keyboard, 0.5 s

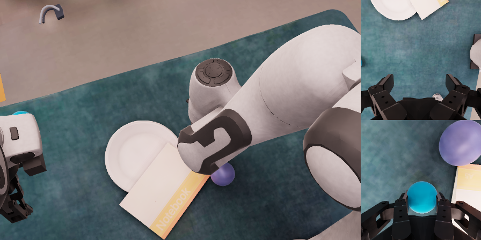R 62 944 388, 0 100 0, -47 0 -88, 37. L -286 691 190, 1 100 -4, 35 -4 -94, 85. Camera 988, 0 90 43, 100 0 0

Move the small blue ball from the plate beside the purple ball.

R> d1 f14 x37
